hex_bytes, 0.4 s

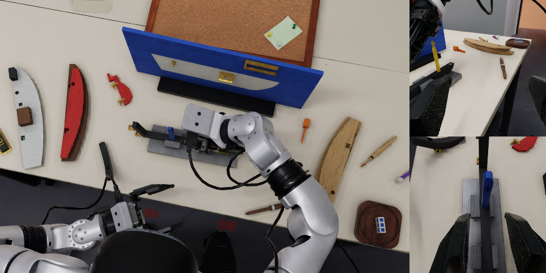R -35 855 239, -73 67 15, 20 0 98, 33. L -61 845 92, 95 0 31, 31 0 -95, 70. Camera 940, 0 96 26, 100 0 0

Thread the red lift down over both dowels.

6907544F56739E78ED0027955226B199A5D267F58E
